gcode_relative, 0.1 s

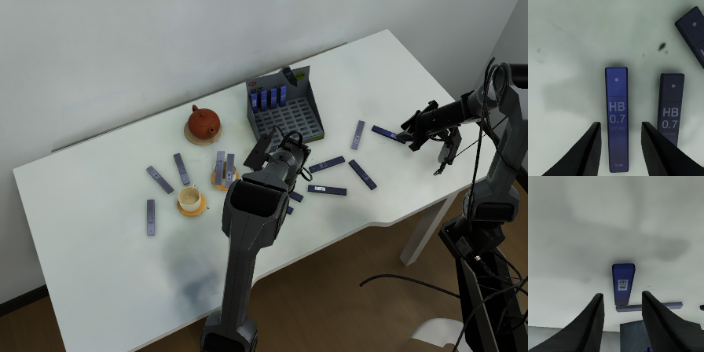R 322 -357 35, 49 33 -80, -58 82 -2, 32. L 303 46 34, 15 8 -99, 57 -82 1, 31. Camera -250 365 1123, 48 -25 -84, -46 -89 0

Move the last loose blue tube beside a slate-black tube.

T1 G91 G1 X0.3 Y-0.1 Z-0.1 A0.0 B0.0 C0.0 S32.4
T2 G91 G1 X-0.3 Y0.2 Z0.0 A0.0 B0.0 C0.0 S31.0
